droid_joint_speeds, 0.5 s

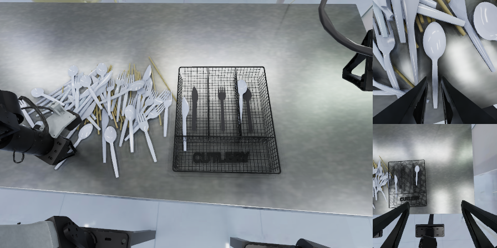R joints -13 76 98 -84 -7 -12, 271 -274 319, 49 1 -87, 1 -100 -1, 98. L joints 33 88 42 -37 10 56, 228 342 14, 19 -9 -98, -40 -92 1, 28. Camera 62 -25 560, 43 8 -90, 8 -100 -5

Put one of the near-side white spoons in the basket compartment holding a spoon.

[0.00, 0.00, 0.00, 0.00, 0.00, 0.00, 0.00, 0.00, -0.02, 0.02, -0.03, 0.00, 0.01, 0.96]
